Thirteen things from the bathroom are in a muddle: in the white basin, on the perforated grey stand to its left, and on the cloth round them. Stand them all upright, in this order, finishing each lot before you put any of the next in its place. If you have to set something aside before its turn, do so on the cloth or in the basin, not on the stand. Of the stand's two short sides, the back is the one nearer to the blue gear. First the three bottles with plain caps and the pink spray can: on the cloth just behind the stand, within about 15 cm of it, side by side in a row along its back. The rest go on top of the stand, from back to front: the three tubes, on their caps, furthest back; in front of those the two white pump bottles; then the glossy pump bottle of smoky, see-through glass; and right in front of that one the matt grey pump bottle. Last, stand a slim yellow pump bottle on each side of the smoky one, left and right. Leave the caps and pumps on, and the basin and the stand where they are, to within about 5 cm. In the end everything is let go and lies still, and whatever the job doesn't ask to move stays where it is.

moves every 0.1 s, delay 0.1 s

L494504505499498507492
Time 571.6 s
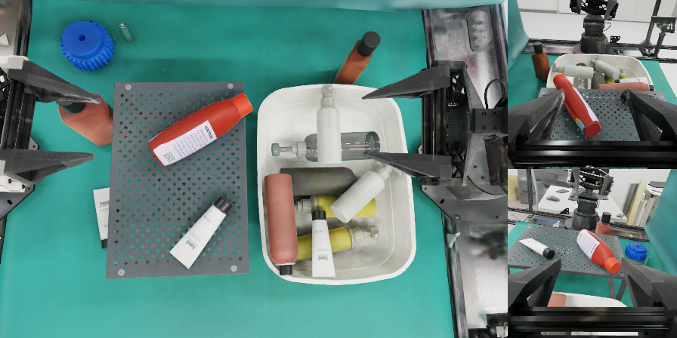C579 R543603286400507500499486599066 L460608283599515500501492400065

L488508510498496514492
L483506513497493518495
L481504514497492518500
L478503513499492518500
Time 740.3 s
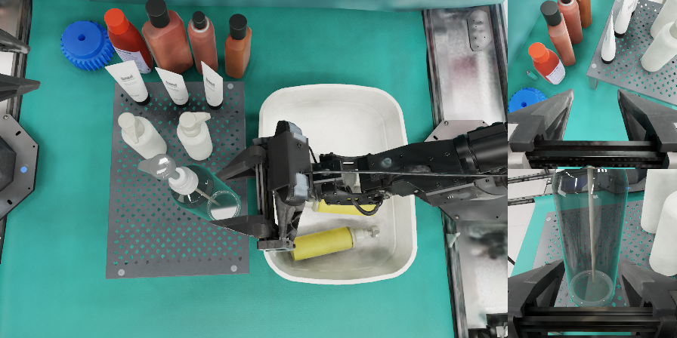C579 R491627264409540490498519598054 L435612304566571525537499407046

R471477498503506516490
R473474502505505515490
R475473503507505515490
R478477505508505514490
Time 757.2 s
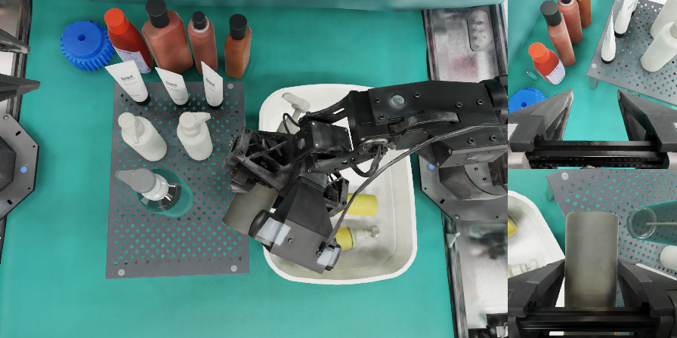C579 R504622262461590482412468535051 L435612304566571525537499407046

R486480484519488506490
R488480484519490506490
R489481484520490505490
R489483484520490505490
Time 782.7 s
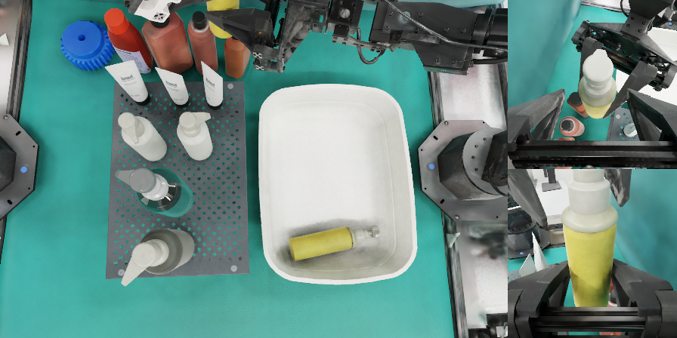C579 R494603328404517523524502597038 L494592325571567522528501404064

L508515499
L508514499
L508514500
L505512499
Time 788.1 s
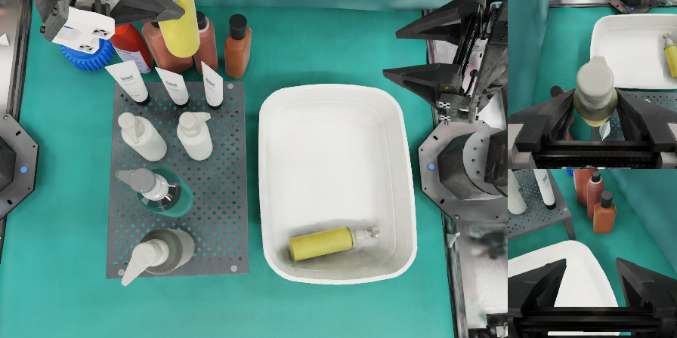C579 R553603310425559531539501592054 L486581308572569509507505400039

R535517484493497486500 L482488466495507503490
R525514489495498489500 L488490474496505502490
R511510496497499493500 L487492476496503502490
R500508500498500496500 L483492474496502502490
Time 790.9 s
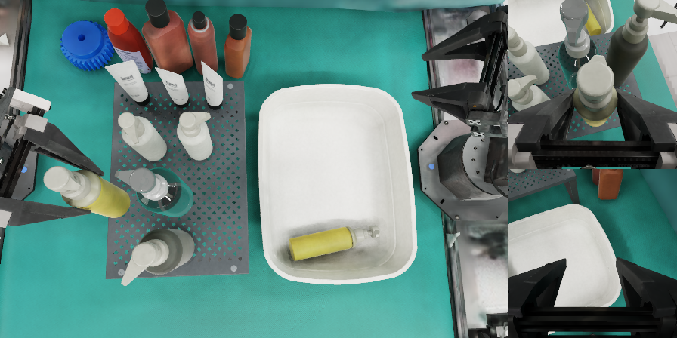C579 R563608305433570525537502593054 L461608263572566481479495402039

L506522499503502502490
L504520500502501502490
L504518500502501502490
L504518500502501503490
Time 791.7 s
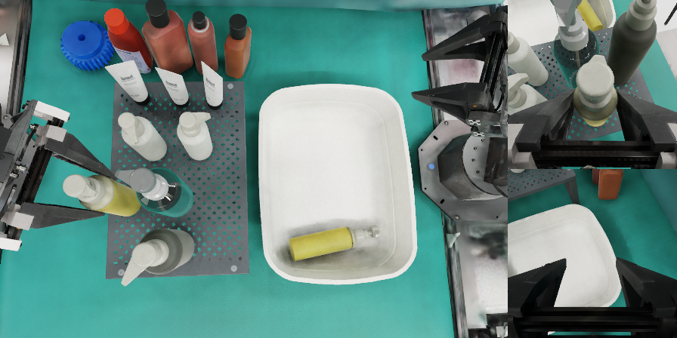C579 R563608305433570525537502593054 L462614263573565481476498403039

L502510499501500503490
L503510500501500503490
L502511500501500503490
L502507501
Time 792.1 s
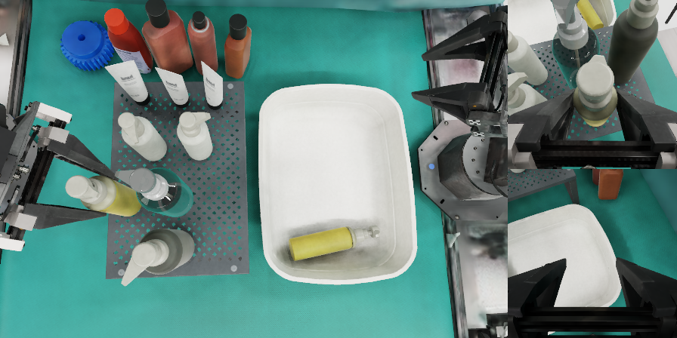C579 R563608305433570525537502593054 L462616263572566481476498403039

L502504500
L501502500
hold
hold
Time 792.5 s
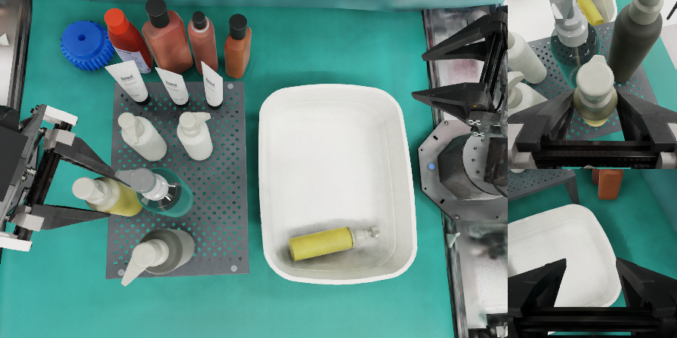C579 R563608305433570525537502593054 L462617263571568482476499403039

hold
L499502501
L497505501
L496508502500500499490
L497505502
L499505502
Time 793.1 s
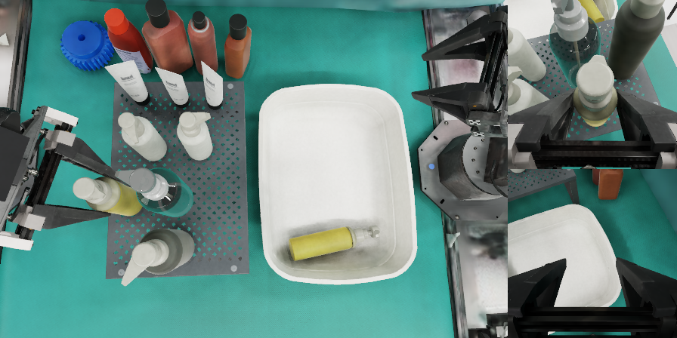C579 R563608305433570525537502593054 L462619263572567482476499403039

L499507501
L499506501
L499507501
L499508501
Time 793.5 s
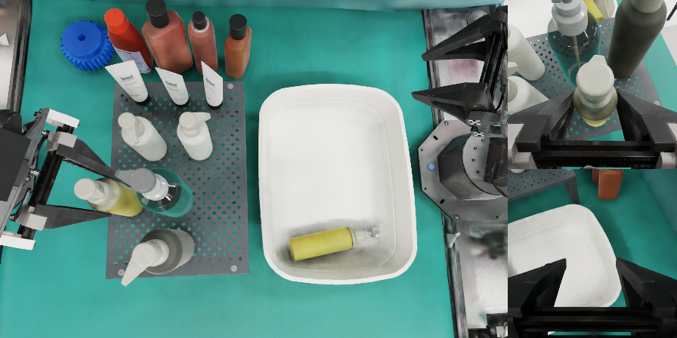C579 R563608305433570525537502593054 L462620263572566481476498403039

L500500500
L500500500500500500490
hold
hold
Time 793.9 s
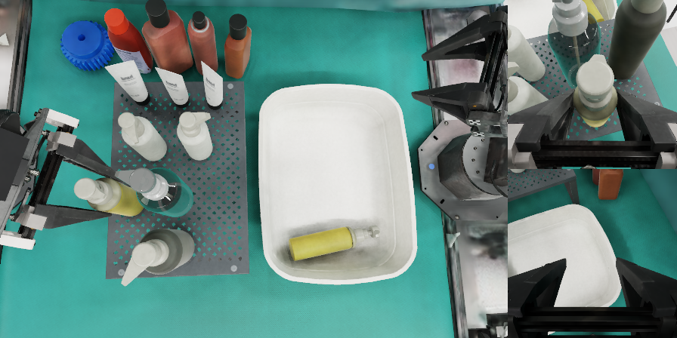C579 R563608305433570525537502593054 L462620263573566481476499403039

R495510489497495496500 L500500500500500500518
R489520479495491492500 L500501501500500500518
R490520479495491492500 L500500500500500500516
R490522476495490492500 L493495502
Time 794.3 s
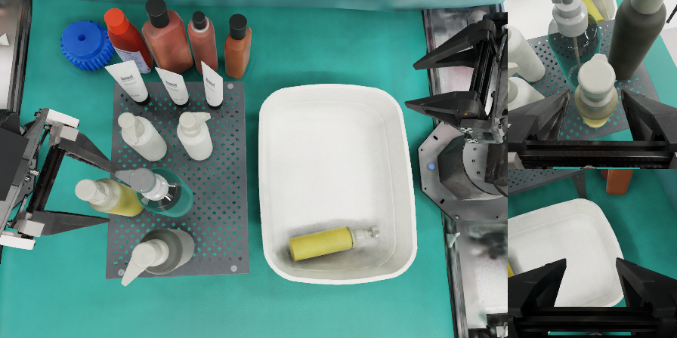C579 R560611302435574519531503595054 L462620263573565481476499403055

R490527473494490491500 L486489504
R491529472494489491500 L484487505
R492530470494489490500 L482486505
R493530469494489490500 L482482505
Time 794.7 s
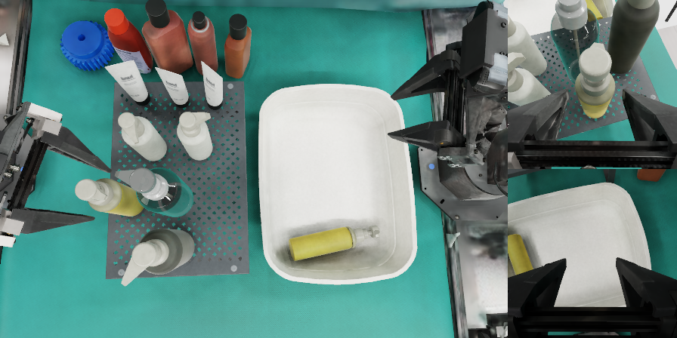C579 R556618293441580506520507598054 L457617264573566481476499403056

R493530468494489490500 L482482505
R495530468495488490500 L480485502500501500500
R496531467495488490500 L477489500501502502500
R497531466495489490500 L475491498501503502500
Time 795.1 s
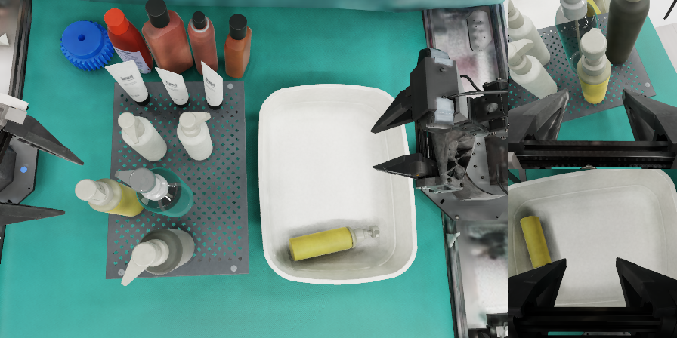C579 R552628283450586494508512599054 L450613265572566481475499403056

R499531465496489490500 L472495494501505503500
R500531465496489490500 L470499493501506504500
R501531466496489490500 L468502493501507505500
R502522477497493493500 L478504495501505504500
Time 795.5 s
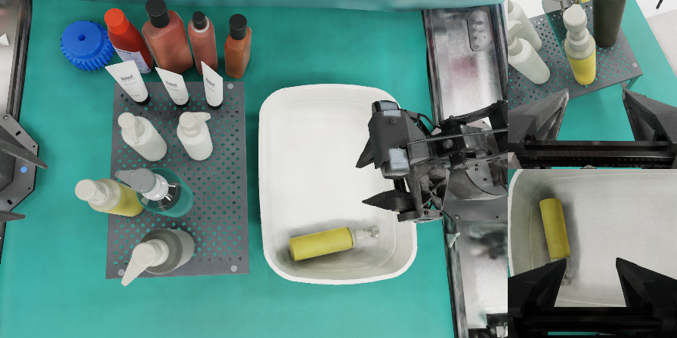C579 R549637271461591483497517598054 L440611264569569477469499405056

R504523477498493494500 L489505498500502503500
R503526474498492493500 L496505499
R505529470498491492500 L499505500
R505523478499493494500 L500504500
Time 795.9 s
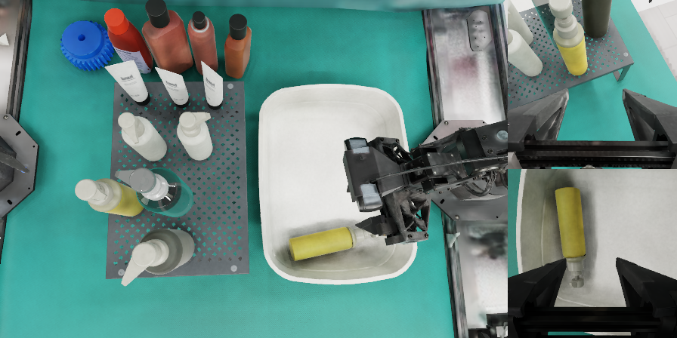C579 R548646262471593477490521597054 L436611263567570475466499406056

R503519484499495497500 L500504500
R502518488499497498500 L499504500
R503518490500497498500 L500504500
R505517491500497497500 L500504500
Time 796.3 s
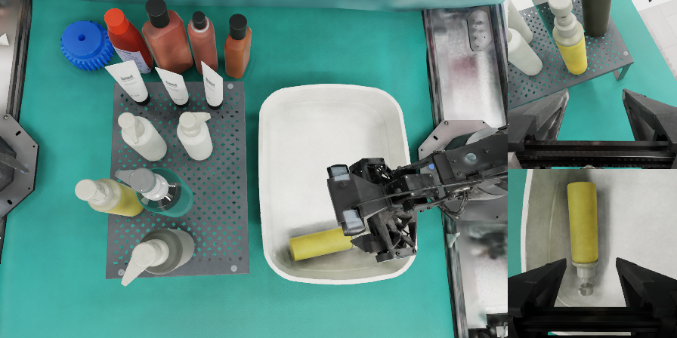C579 R547652256475594475485522596054 L435611263567570475467498406056

R505515493500498498500 L500503500
R505512495500498498500
R506510495
R506510496
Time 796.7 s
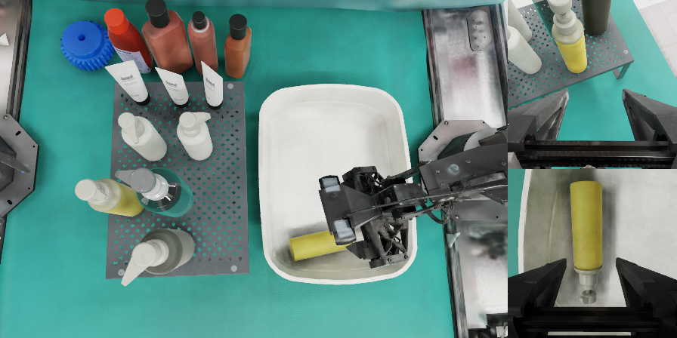C579 R546657254477594474484523596054 L435612263566571475467498406056

R506510495500498498500
R506509495
R506507497
R506504499
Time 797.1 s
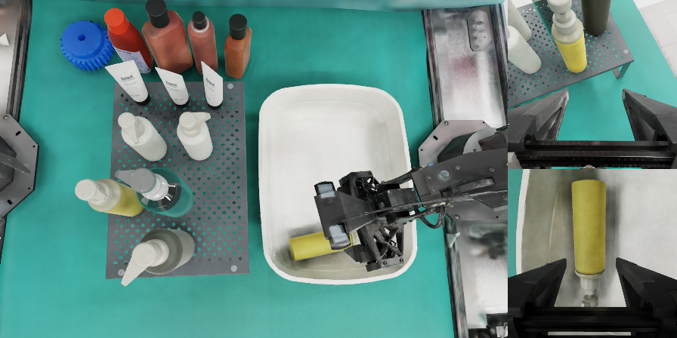C579 R546659252479594474483523596054 L435612263566571475467498406056

R506501499
R507501500
R507502500
R505500500
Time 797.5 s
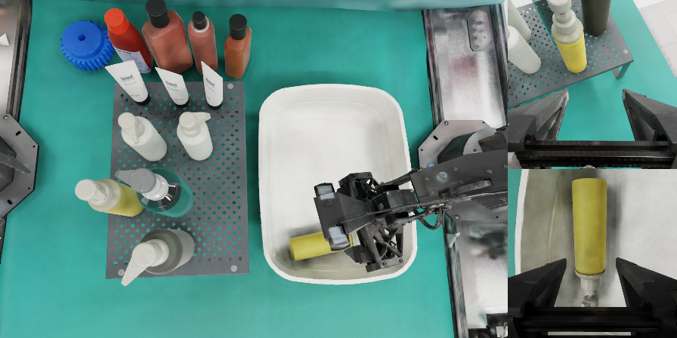C579 R547660252479594474483523596054 L435612263566571475467498406056

R504499500
R501497500
R501499499
hold
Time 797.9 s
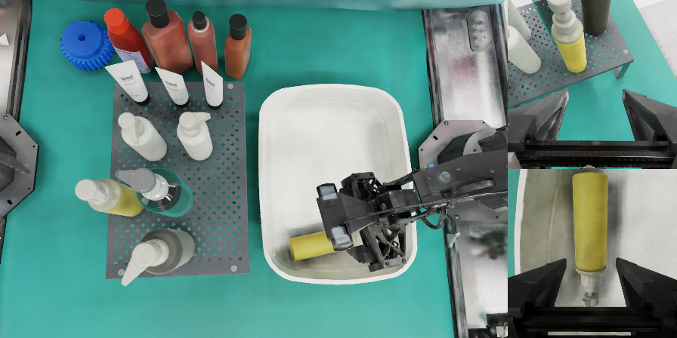C579 R548660252480594474483523596054 L435612263566571475467498406056

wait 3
R499504499
R498508497
R498512496
R498516497
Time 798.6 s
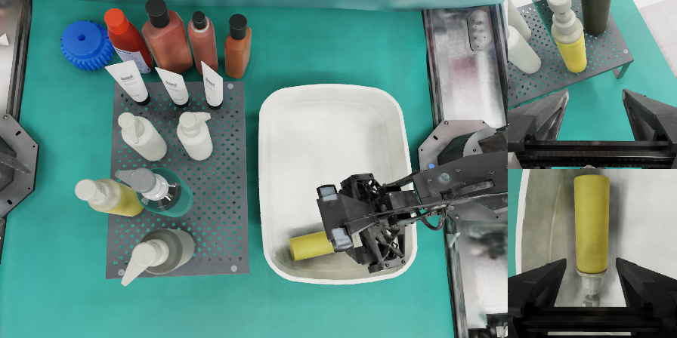C579 R547661251479594473483523596054 L435612263566571475467498406056

R497518496
R497519496
R499517496
R499515497
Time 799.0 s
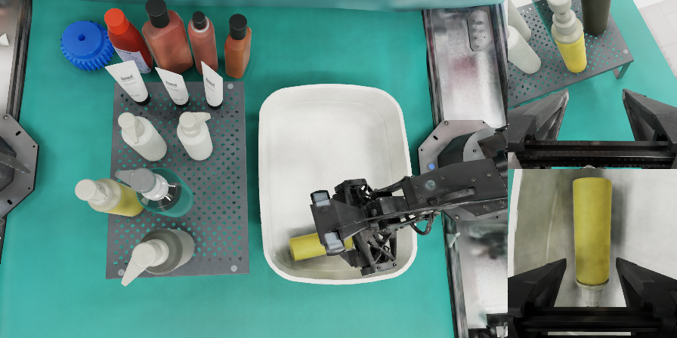C579 R546666250479594473483523596054 L435612263566571475467498406056

R499513498
R499513498
R499513498
R500512498
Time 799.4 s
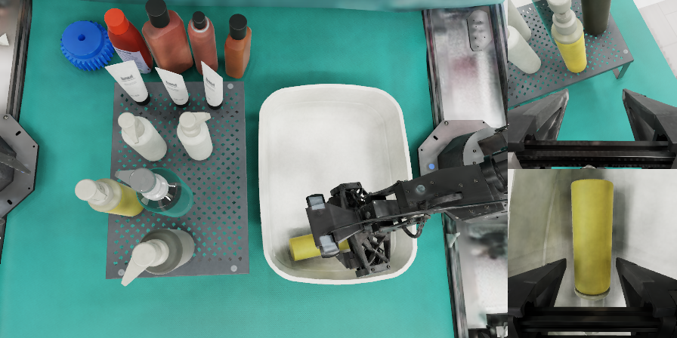C579 R545669249479594473483523596054 L435612263566571475467498406056

R500510499
R500508499
R501506500
R501505500
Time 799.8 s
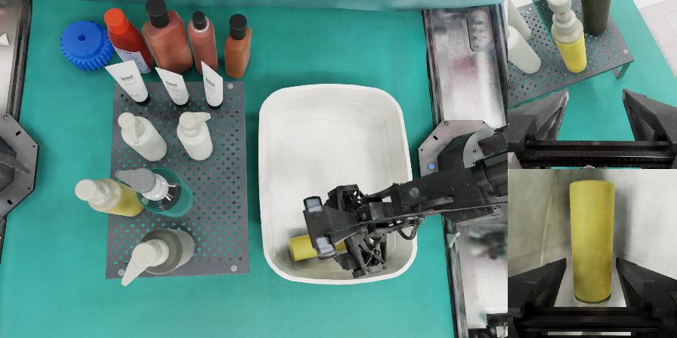C579 R544671248479594473483523596054 L435612263566571475467498406056

R501504500
R501504501
R501504501500499499460
R501503500500499500460
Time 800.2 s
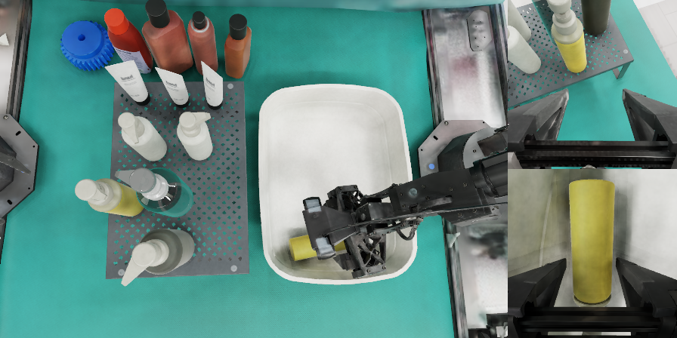C579 R544672248479594473482523596048 L435612263566571475467498406056

R500502501500500500460
R500501501500501500461
R501501501500500500461
R501501501500500500461
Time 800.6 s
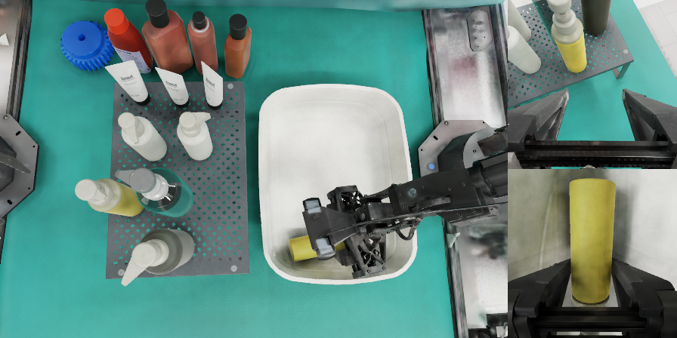C579 R544672248479594473482524595040 L435612263566571475467498406056

R501502501
R501502501
hold
hold
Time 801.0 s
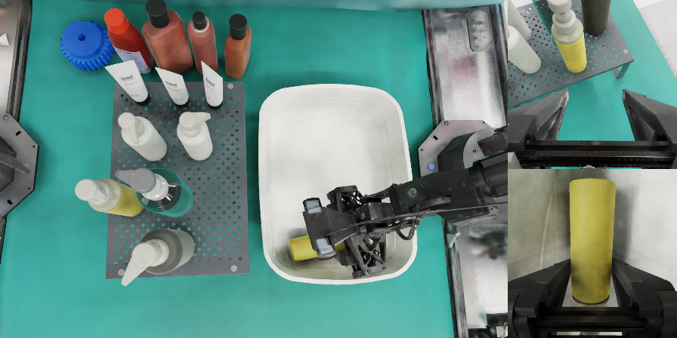C579 R544672248479594473482524595040 L435612263566571475467498406056

R501501501
R501501502
R501501501
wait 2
R501488501
R501474501
R498462502502496501490
R489453501504492505490
R484457503508487507490
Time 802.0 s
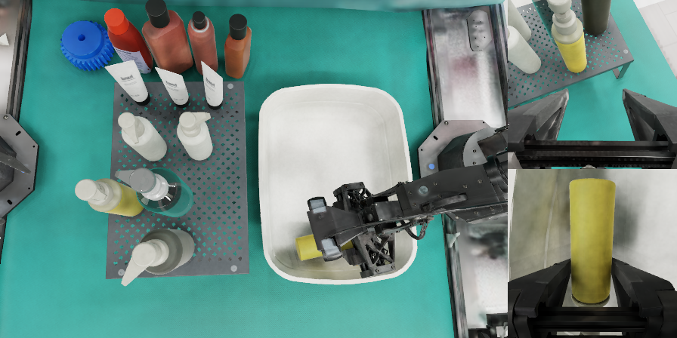C579 R547666249483595475479521595040 L435612263566571475467498406056

R483463506510484508490
R484470507512483508490
R483472507513482508490
R482472507513482508490
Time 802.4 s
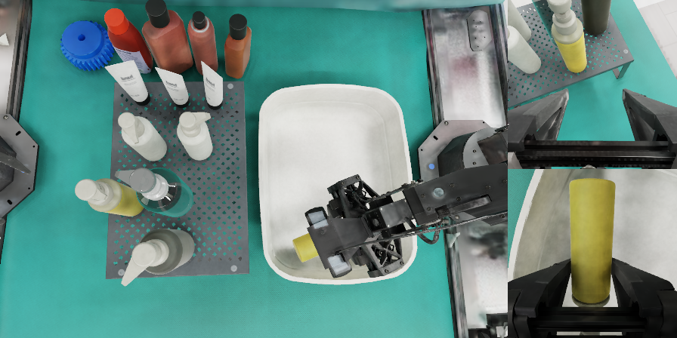C579 R543657252482597485461507592040 L435612263566571475467498406056

R482472507513482508490
R482472506514482507490
R482471506514483507490
R482471506514483507490
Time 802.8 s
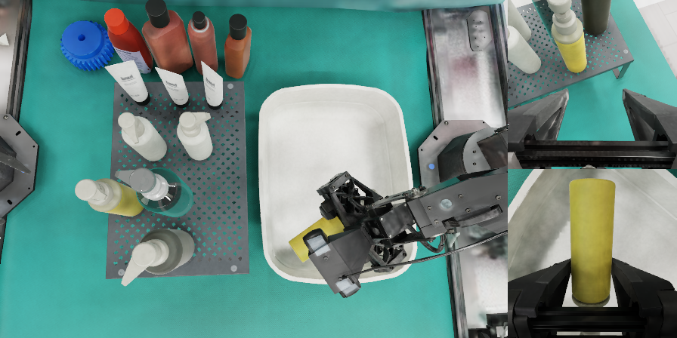C579 R539651255480598498441490580040 L435612263566571475467498406056

R482471506514483507490
R482471505515484506490
R482472505516484506490
R481472505516484506490
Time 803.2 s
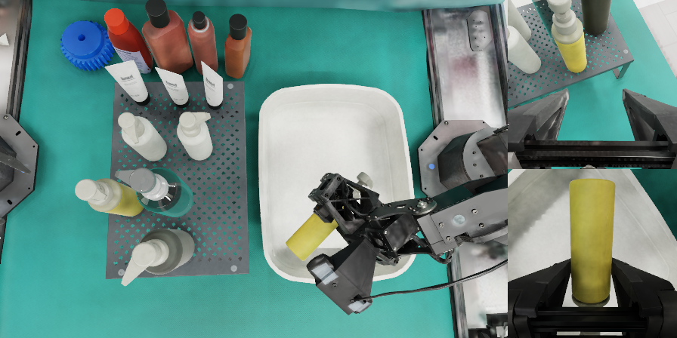C579 R535644258475596512427473563040 L435612263566571475467498406056

R481472505516484505490
R481472505516485505490
R481472505516486505490
R481472504517486504490
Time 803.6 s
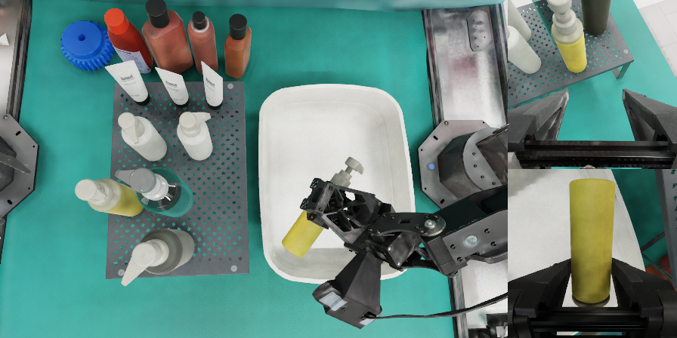C579 R530637260469591526417461540040 L435612263566571475467498406056

R480472504517486504490
R480472504518486504490
R480471504518486504490
R480472503518487503490
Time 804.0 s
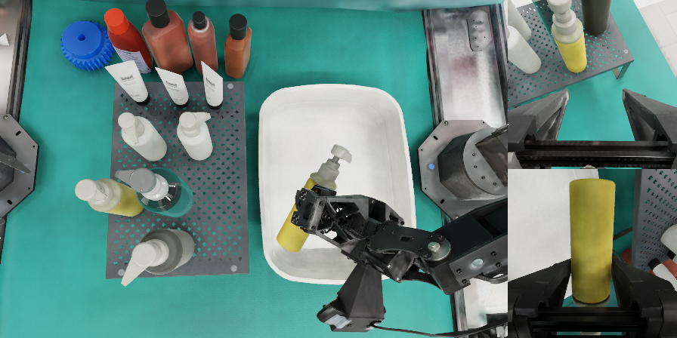C579 R525631262462584539412454514040 L435612263566571475467498406056

R480473501518487503490
R480474501518488502490
R480475500519488502490
R480476500519489502490
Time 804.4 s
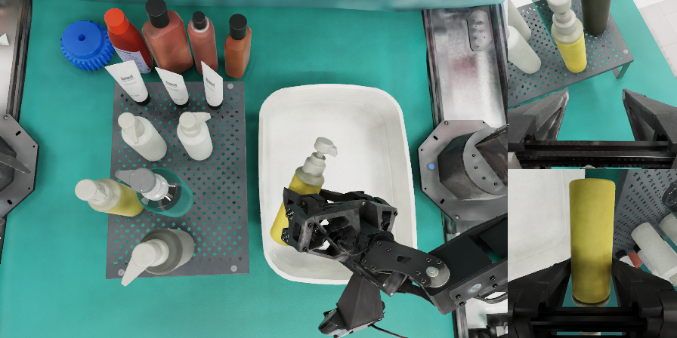C579 R520626263456574550411455489040 L435612263566571475467498406056

R479477498519489502490
R478477498520489501490
R477478499520490501490
R474476499520491501490
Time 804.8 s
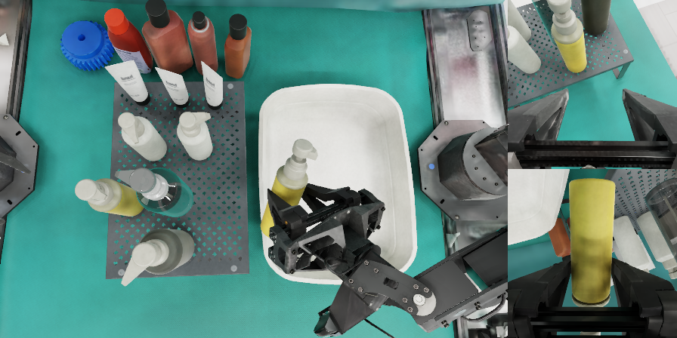C579 R514622262450562560413464466040 L435612263566571475467498406056

R473476499521491501490
R471477500521492501490
R470476500521492501490
R469478501521493502490
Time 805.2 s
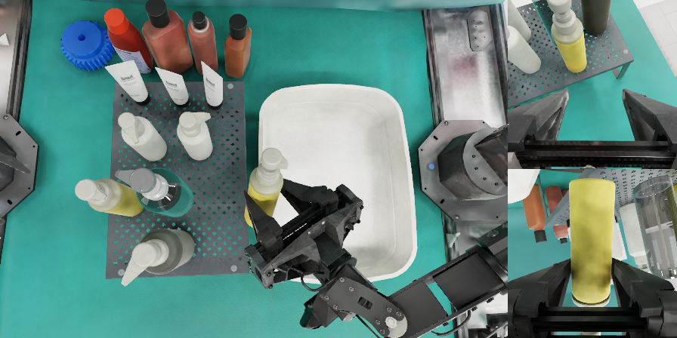C579 R506620262445548568417479448040 L435612263566571475467498406056

R471480503519495502490
R478482504514497503490
R484487505509499503490
R487491505507500504490
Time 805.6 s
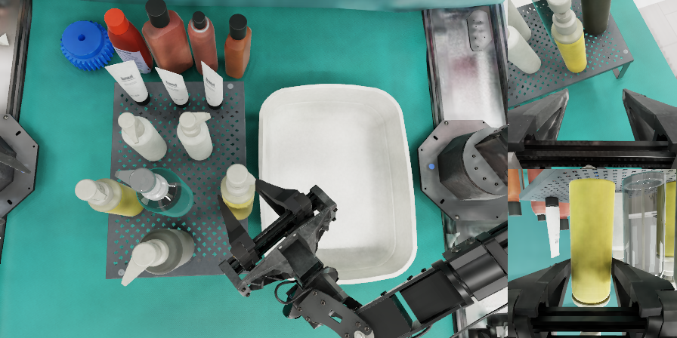C579 R499619262441535572421493439040 L435612263566571475467498406056

R489494504506500503490
R490493504504500504490
R491491504504500504490
R491491503504500504490
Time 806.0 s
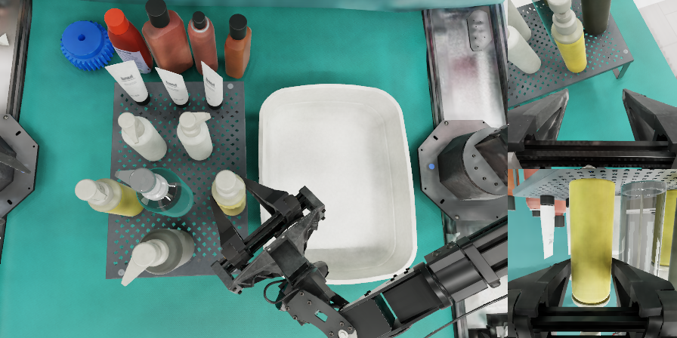C579 R496622263440531574422498438040 L435612263566571475467498406056

R492492503503500504490
R492491503503500504490
R493488504502500505490
R495487504501501505490
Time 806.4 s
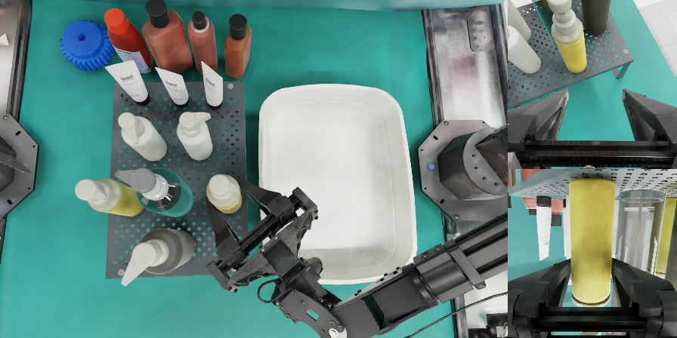C579 R494624263440529574423502437040 L435612263566571475467498406056

R496487504500501505490
R497487504500501504490
R497487504500501504490
R497487504500501504490
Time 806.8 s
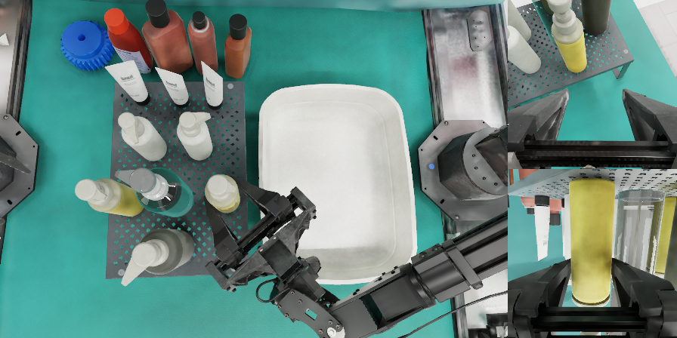C579 R494624263439528574423501436040 L435612263566571475467498406056

R498487503500501504490
R499490501
R499492500
R500494500
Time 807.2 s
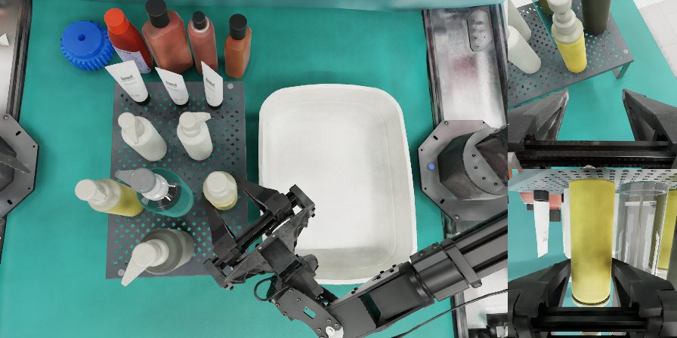C579 R493622264439526575422500437040 L435612263566571475467498406056

R500495500
R500495500
R501496500
R500497500
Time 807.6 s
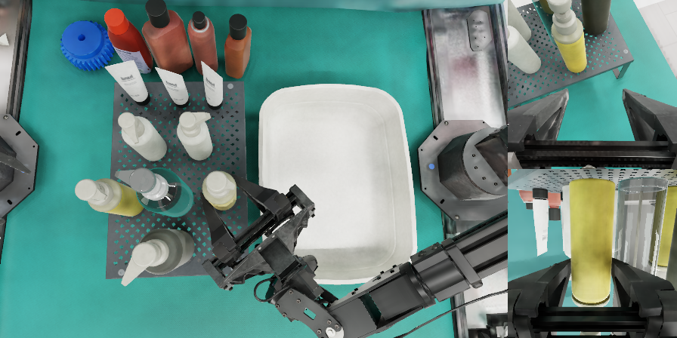C579 R493621264439526575422499437040 L435612263566571475467498406056

hold
hold
hold
R501503499
R502506498
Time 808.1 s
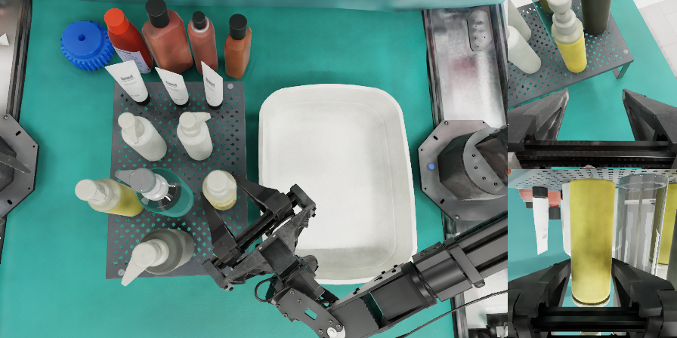C579 R493621264439526575422499437040 L435612263566571475467498406056

R502508499
R502510499
R502513499
R502514498
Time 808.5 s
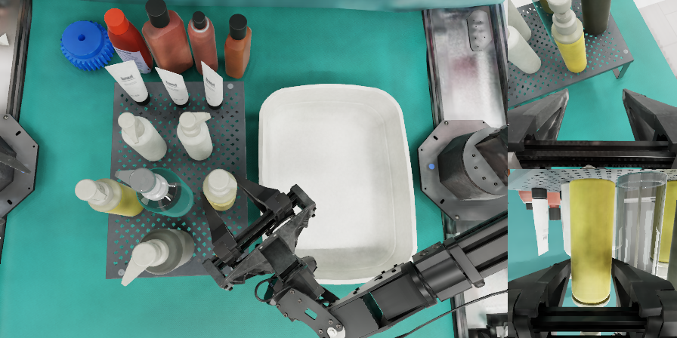C579 R493621264439525575422496438040 L435612263566571475467498406056

R501516499501500497490
R502519499502500497490
R501519499502500497490
R501519498502499496490
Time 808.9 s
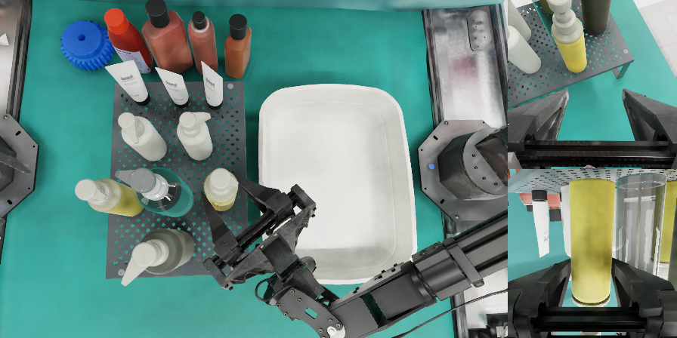C579 R493622264439525575422495438040 L435612263566571475467498406056

R502517499502499496490
R502516499502499496490
R502515498502499496490
R502514499502500496490
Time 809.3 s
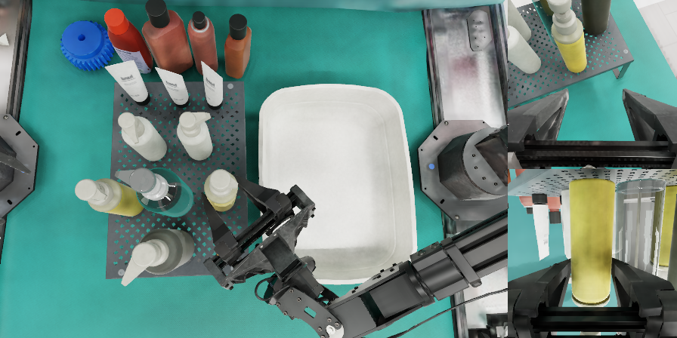C579 R493623264439526575422495438040 L435612263566571475467498406056

R501512499502500497490
R501509499
R501508499
R500500500500500500490
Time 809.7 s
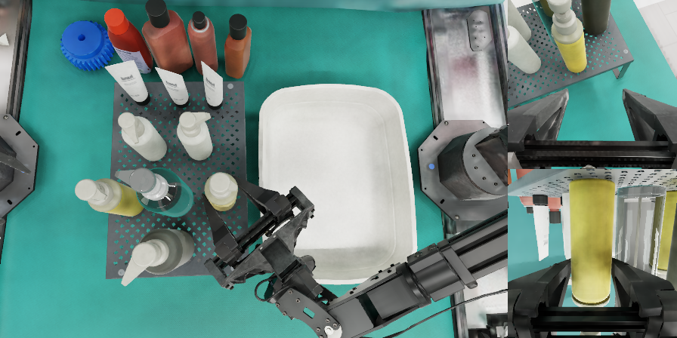C579 R493624263439525575422497437040 L435612263566571475467498406056

R500500500
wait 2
R500501500500500500518
R500502500500500500518
R501501500500500499516
hold
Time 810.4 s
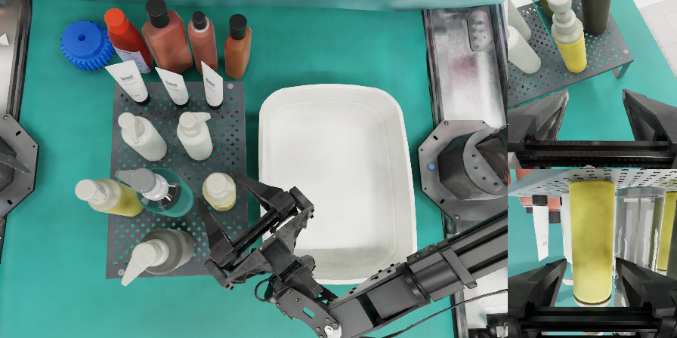C579 R493624263438524575422497437055 L435612263566571475467498406056

hold
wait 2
R509495490
R518492479
R526488471497500501500
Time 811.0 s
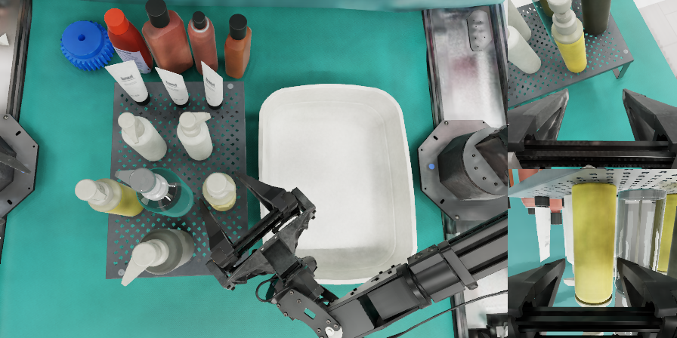C579 R495625262439525575422498438056 L435612263566571475467498406056

R529484470493501503500
R527482480487503505500
R523483490483505506500
R520484497480507506500
